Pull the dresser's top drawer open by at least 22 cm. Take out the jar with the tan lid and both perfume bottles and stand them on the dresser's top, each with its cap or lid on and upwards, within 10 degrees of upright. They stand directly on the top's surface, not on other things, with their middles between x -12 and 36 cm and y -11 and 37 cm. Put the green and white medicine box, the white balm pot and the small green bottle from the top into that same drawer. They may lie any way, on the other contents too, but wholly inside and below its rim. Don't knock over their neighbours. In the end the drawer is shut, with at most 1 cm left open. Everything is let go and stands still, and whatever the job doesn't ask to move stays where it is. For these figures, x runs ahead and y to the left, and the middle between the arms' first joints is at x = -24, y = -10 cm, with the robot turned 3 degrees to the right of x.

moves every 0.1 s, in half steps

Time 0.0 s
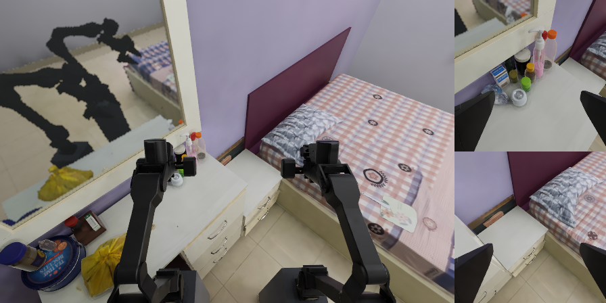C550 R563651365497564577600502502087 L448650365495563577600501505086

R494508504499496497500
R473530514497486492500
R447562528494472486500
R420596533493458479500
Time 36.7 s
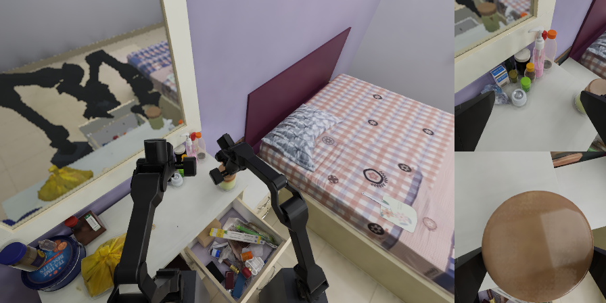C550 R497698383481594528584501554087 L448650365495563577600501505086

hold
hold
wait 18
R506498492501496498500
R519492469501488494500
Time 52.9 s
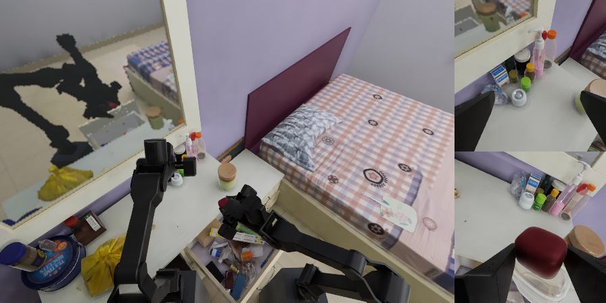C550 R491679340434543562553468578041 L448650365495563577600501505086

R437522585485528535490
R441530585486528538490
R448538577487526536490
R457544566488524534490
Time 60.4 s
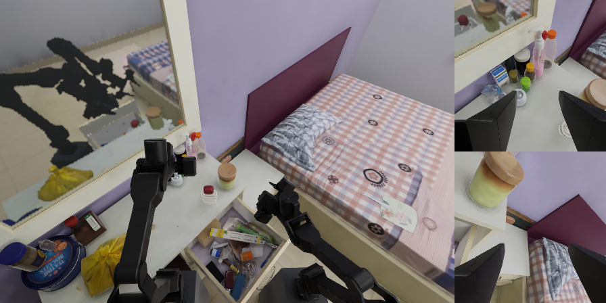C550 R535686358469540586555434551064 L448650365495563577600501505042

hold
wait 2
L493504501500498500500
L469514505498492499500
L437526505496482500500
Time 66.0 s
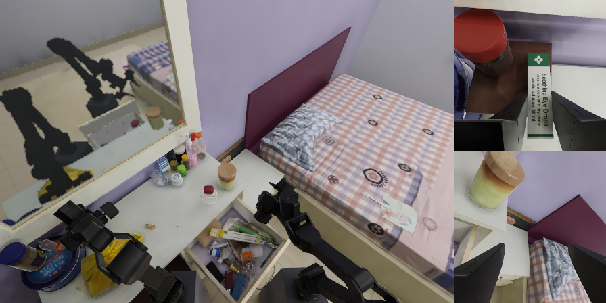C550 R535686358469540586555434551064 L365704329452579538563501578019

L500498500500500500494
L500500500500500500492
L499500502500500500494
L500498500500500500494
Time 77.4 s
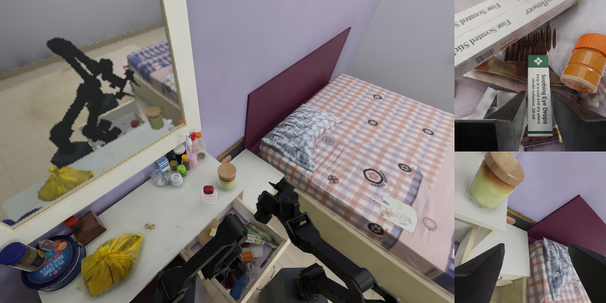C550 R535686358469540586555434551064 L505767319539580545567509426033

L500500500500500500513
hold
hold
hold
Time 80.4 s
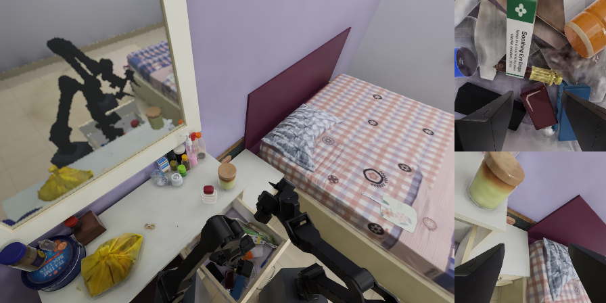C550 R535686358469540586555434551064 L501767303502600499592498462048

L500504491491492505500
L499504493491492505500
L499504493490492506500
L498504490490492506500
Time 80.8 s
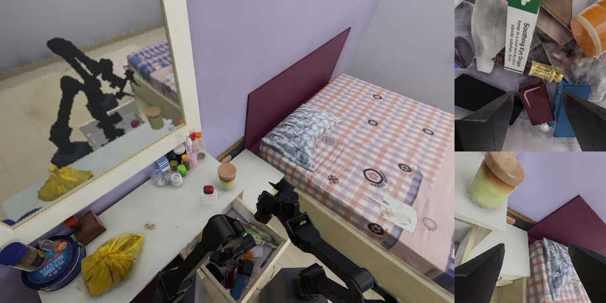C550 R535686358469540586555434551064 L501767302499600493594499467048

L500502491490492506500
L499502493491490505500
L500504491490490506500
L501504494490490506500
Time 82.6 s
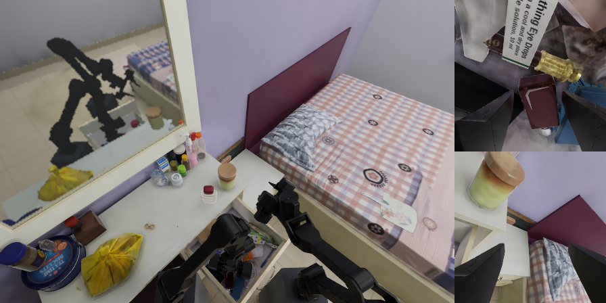C550 R535686358469540586555434551064 L499775298494598483597502475048

L500516500
L500516500
L501514498
L501510498
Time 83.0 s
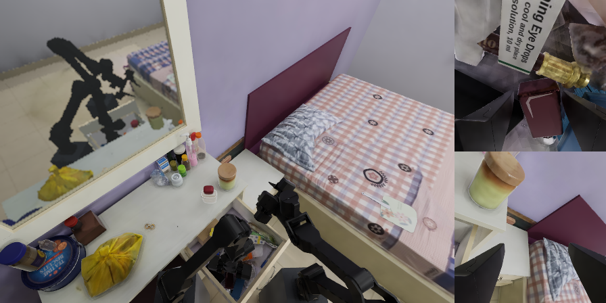C550 R535686358469540586555434551064 L499778297494598483597502475048

L503504499
hold
L500502500500502500494
L500502500500502500494
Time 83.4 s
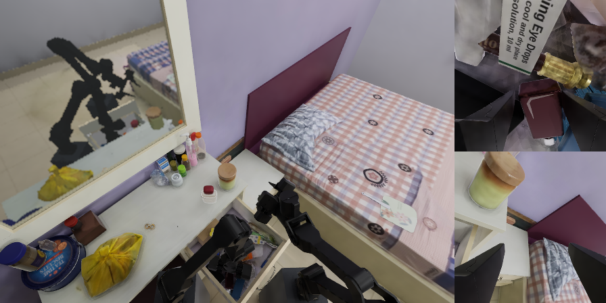C550 R535686358469540586555434551064 L499778297493598483597502475046

L502502501500502500488
L502502501500500500488
L504502500500500500488
L500500500500500500488
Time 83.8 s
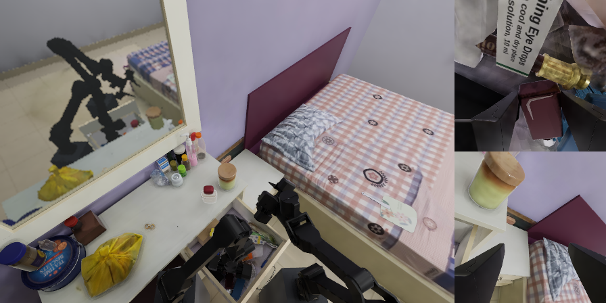C550 R535686358469540586555434551064 L499778297494598483597502475038

L500502500500500500488
L498502499500500500489
L500500500500500500494
L500500500500500500494
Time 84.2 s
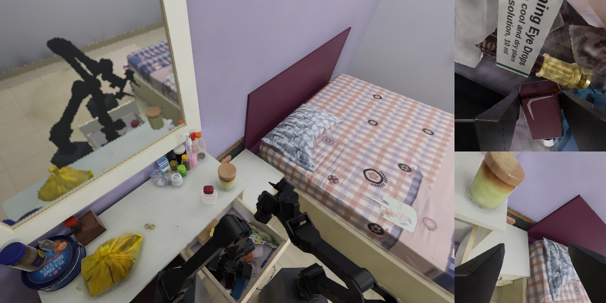C550 R535686358469540586555434551064 L499778297494598483597502475037

L500500500500500500494
L502502501500500500504
L500494500
L500488500
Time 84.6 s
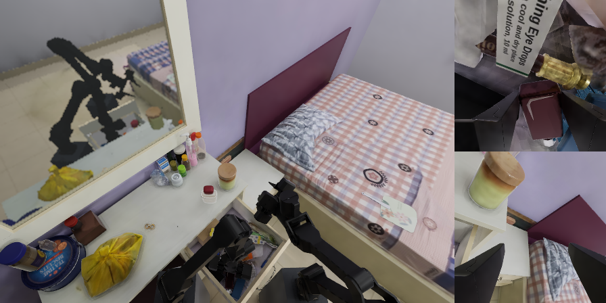C550 R535686358469540586555434551064 L499778297494598483597502475037

L496480503
L499474506
L499472506
L500474509
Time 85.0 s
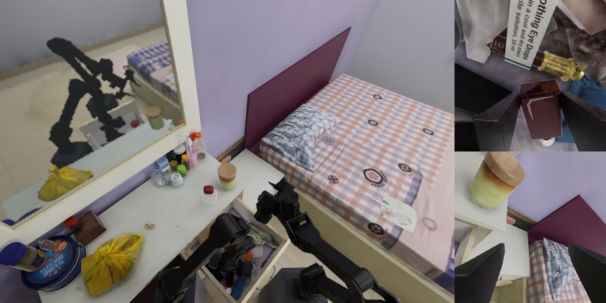C550 R535686358469540586555434551064 L500773298494598483597501475037

L498474513
L498472513
L499476511
L502478510
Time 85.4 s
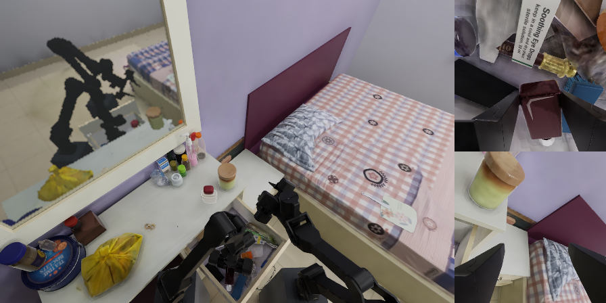C550 R535686358469540586555434551064 L499768301494598483597501475037

L500476509
L499486506
L500494504
hold
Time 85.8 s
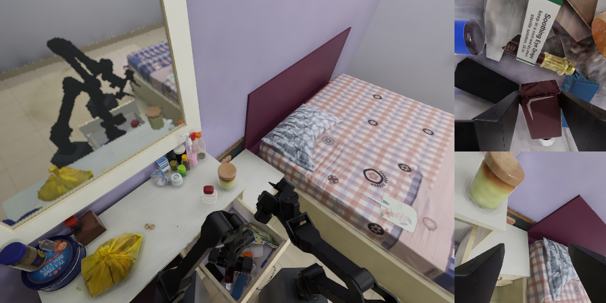C550 R535686358469540586555434551064 L499766301494598482597502475037

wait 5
L502492505
L503474512501496498500
L505448522502492496500
L500426529501488498500
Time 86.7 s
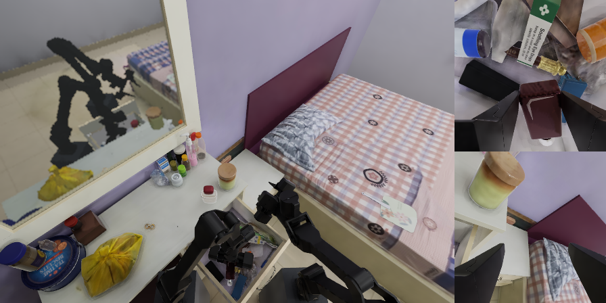C550 R535686358469540586555434551064 L500759305496599484598500478037

L496406531501484498500
L487394532501482498500
L476388526502482496500
L471392519502482496500
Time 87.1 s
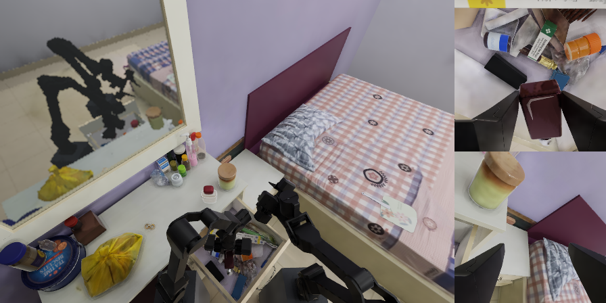C550 R535686358469540586555434551064 L497738311500599485599499490037

L466402506501484498500
L468414502502486496500
L472436498501490498500
L482462496
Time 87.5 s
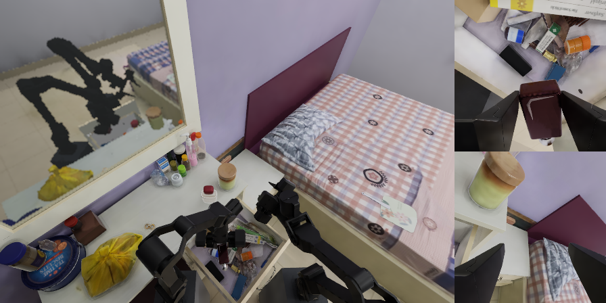C550 R535686358469540586555434551064 L491722311502599485600498499037

L494484499
hold
hold
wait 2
L496494505499498497500
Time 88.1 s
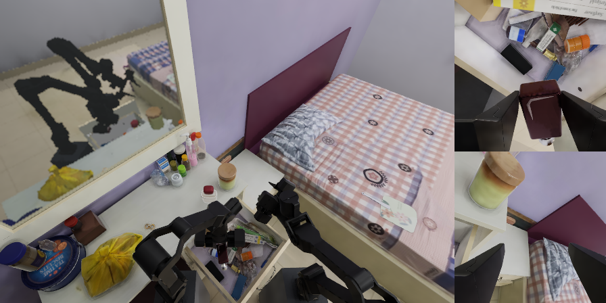C550 R535686358469540586555434551064 L491721311503599485600497499037

L486478520495494496500
L475456539492488494500
L458436551489482490500
L442422556489478486500
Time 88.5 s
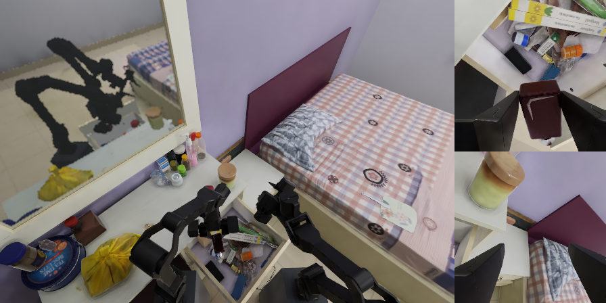C550 R535686358469540586555434551064 L485711319510598480599492509037

L433414552490478484500
L431414542493478483500
L434422531494480484500
L445436518495484487500
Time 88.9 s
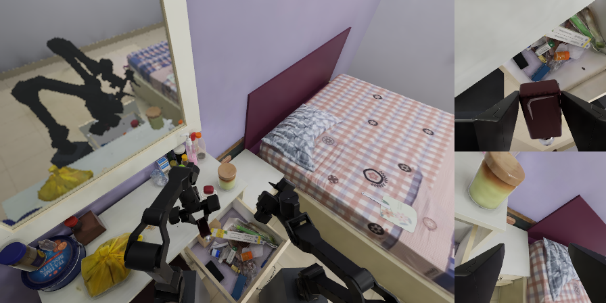C550 R535686358469540586555434551064 L471695327524594478595481525037

L467460509498490490500
L488484501
hold
hold
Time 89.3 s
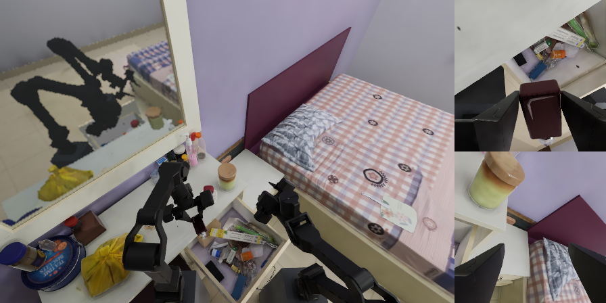C550 R535686358469540586555434551064 L468692328528593478594479528037

hold
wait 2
R495500497502496496500
R478502490503486493500
R455502478509474486500
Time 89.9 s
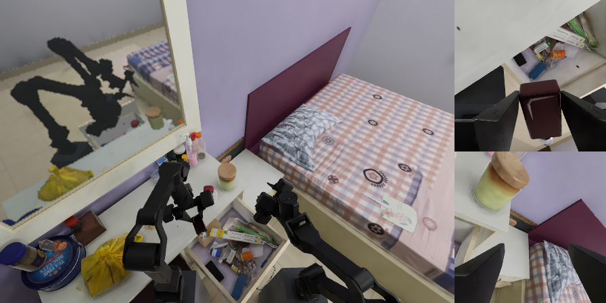C550 R532686356465540585550431553064 L468692328528593478594479527037

R433502463516460481500
R418500449522450477500
R409500436526442473500
R408500423531438473500
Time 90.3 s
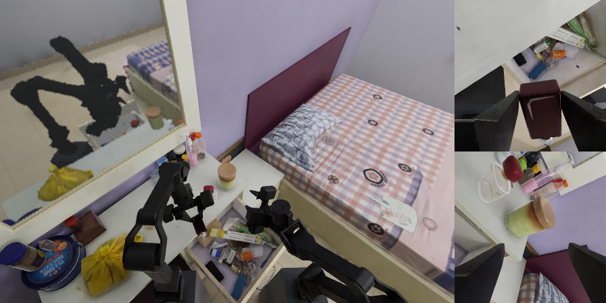C550 R516687346442535573517417553064 L468692328528593478594479527037

R411500413536434475500
R416500407540436477500
R425500402541438480500
R439498404541442484500
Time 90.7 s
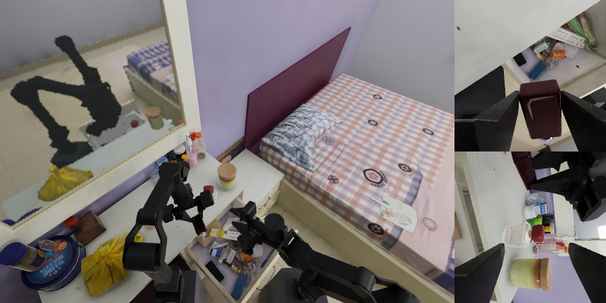C550 R500687328419529550484406529064 L468692328528593478594479527037

R452498410536448489500
R464498423532458493500
R475498441524468496500
R486498464516482499500
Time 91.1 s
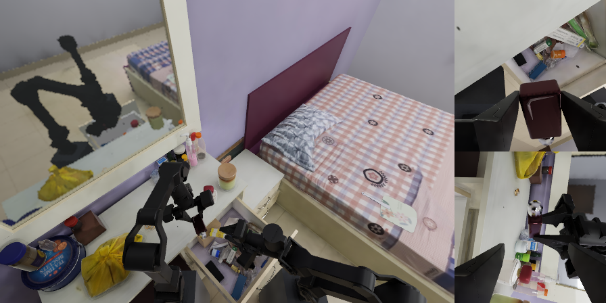C550 R493687314409525532475403504064 L468692328528593478594479527037

R495498487506494501500
hold
hold
hold
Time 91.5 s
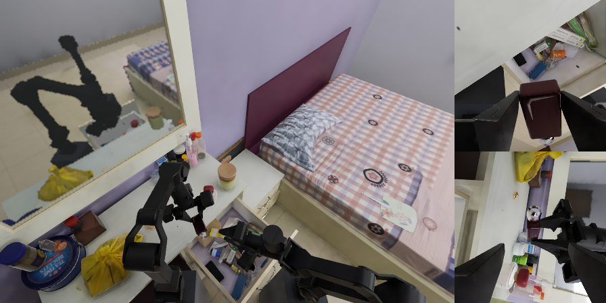C550 R493686313408524531475403502064 L468692328528593478594479527037

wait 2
R496500500
R480498508
R462498515
R444500520
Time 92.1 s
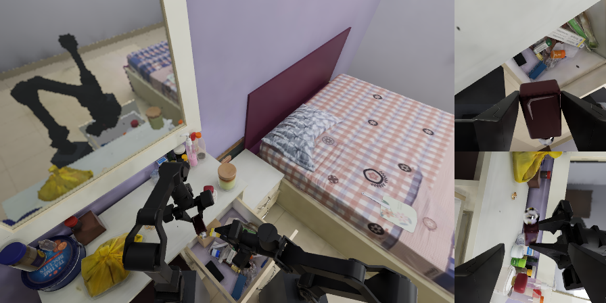C550 R488686315408524531475403502064 L468692328528593478594479527037

R434508522
R431514523
R436524518
R447522514
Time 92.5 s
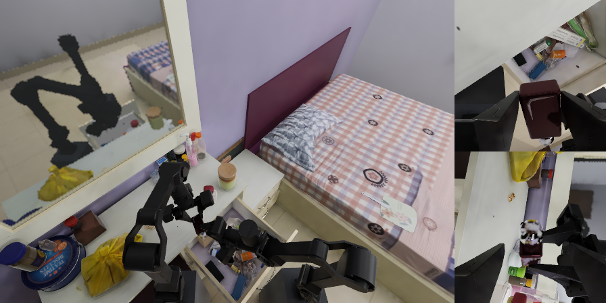C550 R475690319408524531475403502064 L468692328528593478594479527037

R467516509
R488506503
R497502501
hold
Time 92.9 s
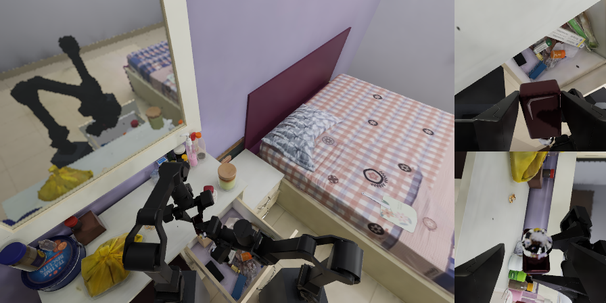C550 R472691320408524531475403502064 L468692328528593478594479527037

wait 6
R499500497500498500494
R500502500498500499494
R500500500500500500488
R500500500500500500488
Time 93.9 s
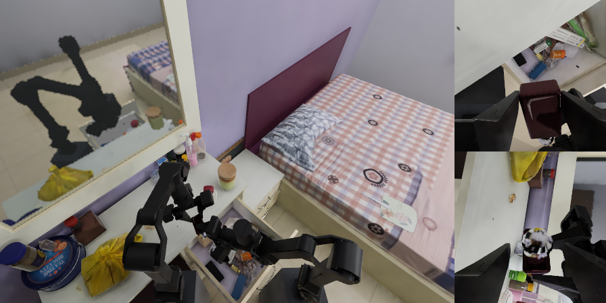C550 R472691320408525531475403502046 L468692328528593478594479527037

R499500497500500500488
R500500500500500500488
R502504501500500500488
R502502501500500500488
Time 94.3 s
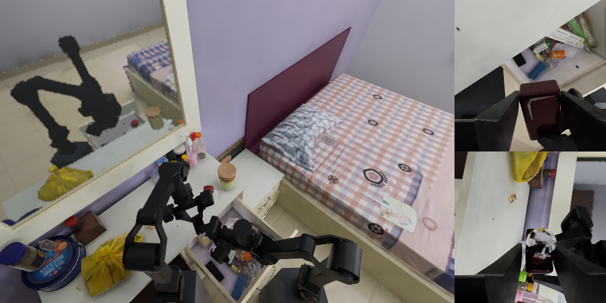C550 R472691320408525531475403503026 L469692328528593478594478527037

R498498499500500500488
R499500497498500499490
R498496499500500500491
R499498502502500501494
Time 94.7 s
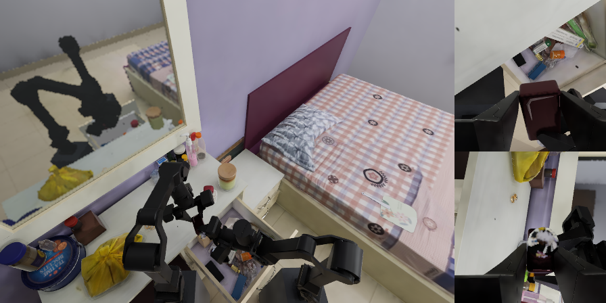C550 R472692320408526531474403503020 L469692328528593478594478527037

R499496502502500501494
R500500500500500500504
hold
hold
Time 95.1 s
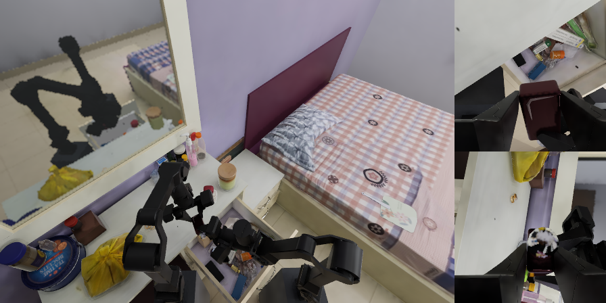C550 R472692320408525531474403503020 L469692328528593478594478528037

hold
hold
L500500500499500502521
L499500502500500500521
L500500500500500500514
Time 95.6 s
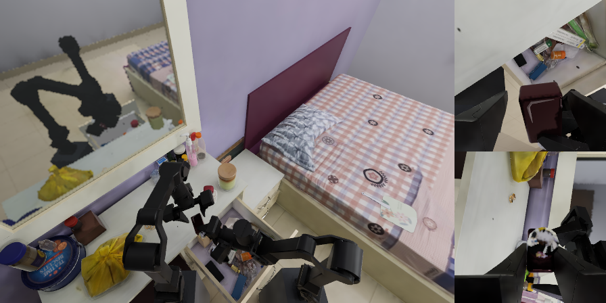C550 R472691320408525531475403503020 L468692328528594478594479528060

hold
hold
hold
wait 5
L488480516517500502500
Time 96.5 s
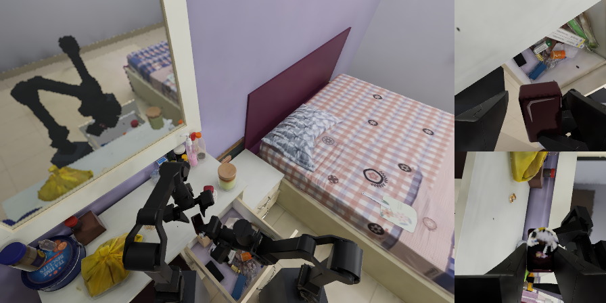C550 R472691320408525531475403503020 L468691328528594479594478527059

L460432541549500508500
L436390556575498516500
L442398539566496516500
L471448515531498508500
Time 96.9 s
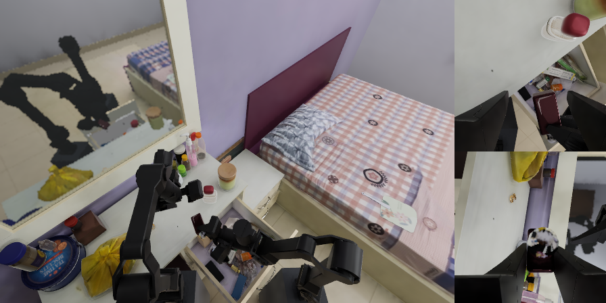C550 R472691320408525531475403503020 L458675336519597517595477520059

L495488502506500501500
hold
hold
hold
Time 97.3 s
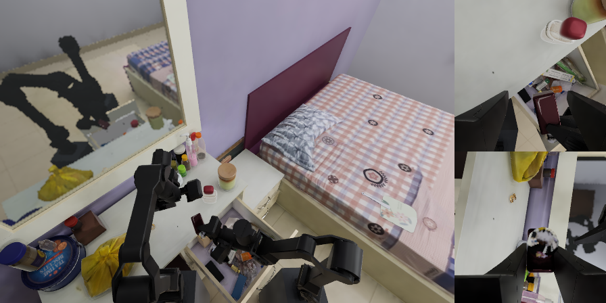C550 R472691320408525531475403503020 L458674336519596518595477520059

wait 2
L498502508502502501500
L494508526507502503500
L488516552511504505500
L483524576516506508500
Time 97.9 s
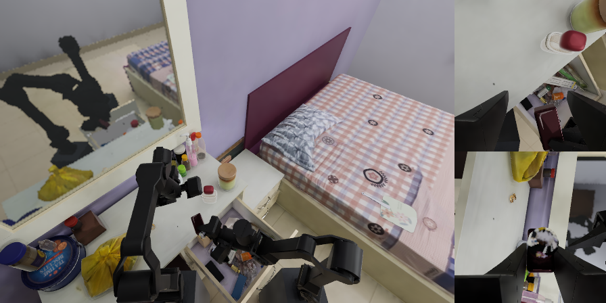C550 R472691320408525531475403503020 L457676343518596523596478516059

L477530593522506510500
L473536607523508513500
L468540613524508514500
L465542614525508517500
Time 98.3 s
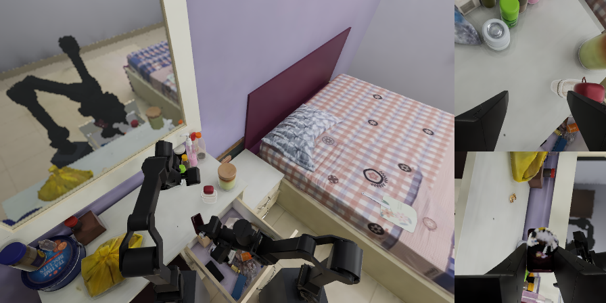C550 R472691320408525531475403503020 L451684365512592538598484508059

L464542611527506517500
L463542604525506517500
L464542594524506516500
L468538580520504514500
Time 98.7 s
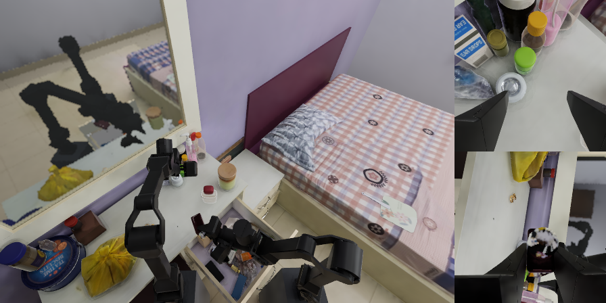C550 R472691320408525531475403503020 L444693385504585552600495502059

L473532565515502514500
L478526545510502511500
L489514528508502506500
L495504511
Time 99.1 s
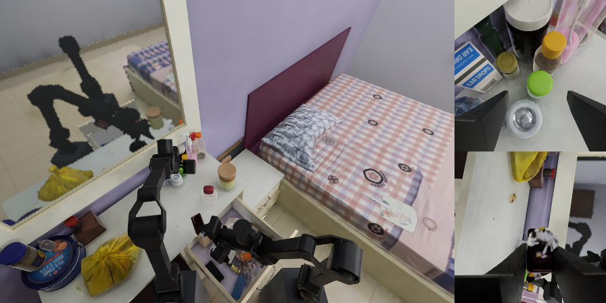C550 R472691320408525531475403503020 L440698393499581559600501500059

hold
hold
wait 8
R496502503493502501500
R493502505487504500500
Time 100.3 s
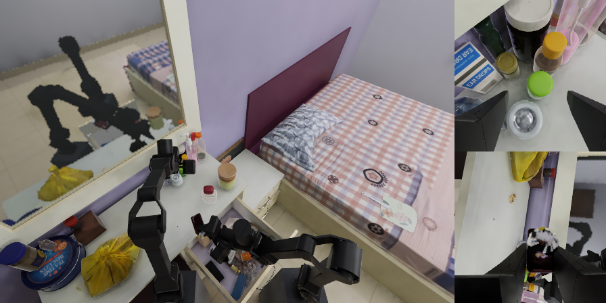C550 R472691320408526531475403505020 L440698393499581559600501500059

R490506511479508501500
R489508513473510500500
R488508516468514502500
R485510517463516502500
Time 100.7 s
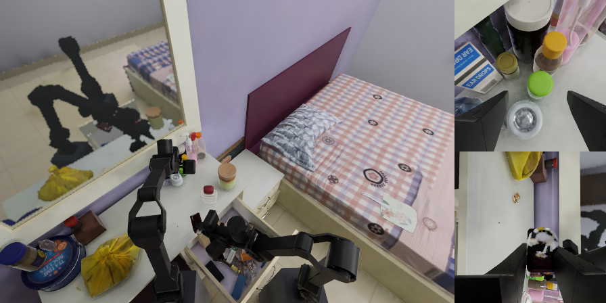C550 R470693323411531533477406526020 L440698393499581559600501500059

R484514519461518503500
R485516522457522502500
R485516522454524503500
R483514521452526503500
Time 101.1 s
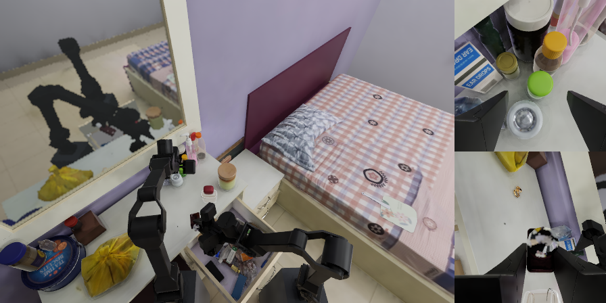C550 R466696326416540536485418556020 L440698393499581559600501500059

R483514521451528505500
R485514522451532505500
R488516521451534505500
R489512519453534506500
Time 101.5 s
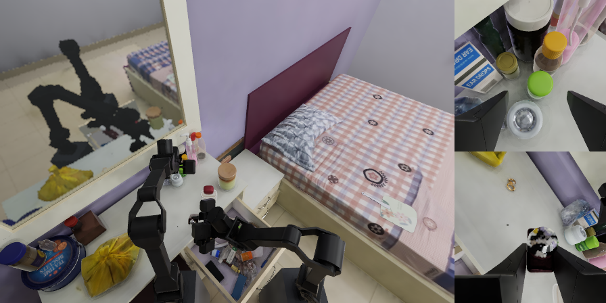C550 R463699330423550539504442581020 L440698393499581559600501500059

R490512520454534507500
R490510520457536506500
R491512518457538506500
R493510514462538506500
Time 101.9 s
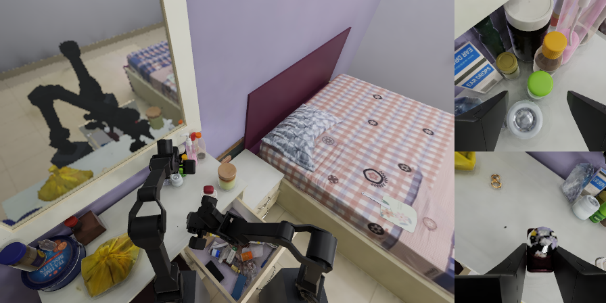C550 R461701333431559542528468590020 L440698393499581559600501500059

R496508513463536507500
R497506512468534507500
R499508511471532506500
R499506511475530506500
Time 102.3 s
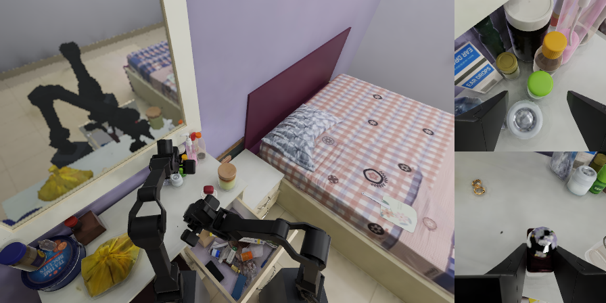C550 R461702336439566545551489585020 L440698393499581559600501500059

R500504509478526505500
R498502508483522503500
R500504504486518502500
R502502505490514502500
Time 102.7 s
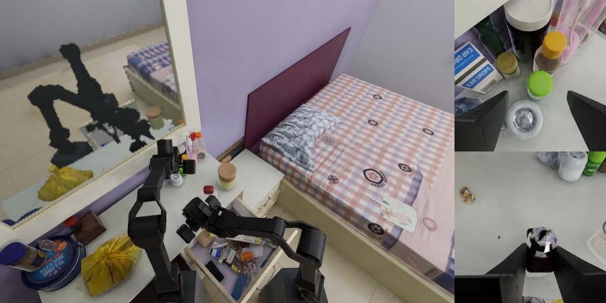C550 R460702337444570546563499578020 L440698393499581559600501500059

R501504503493508501500
hold
hold
hold
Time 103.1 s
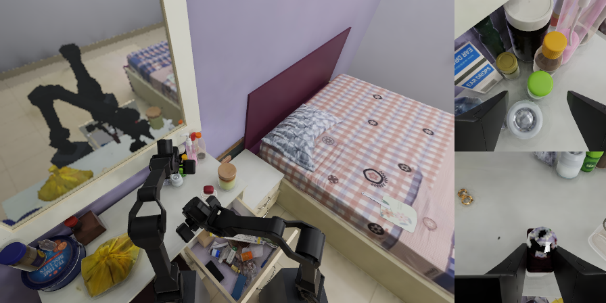C550 R460702337445570545565501576020 L440698393499581559600501500059

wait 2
R500502500
R500506500
R501510498
R501510498
R500506500
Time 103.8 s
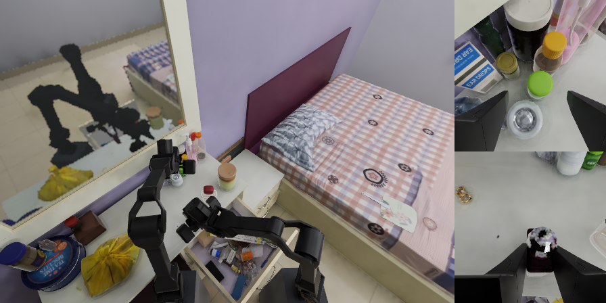C550 R460704337445570545565501576020 L440698393499581559600501500059

R502508501
R500506500
R500508500
R500508500
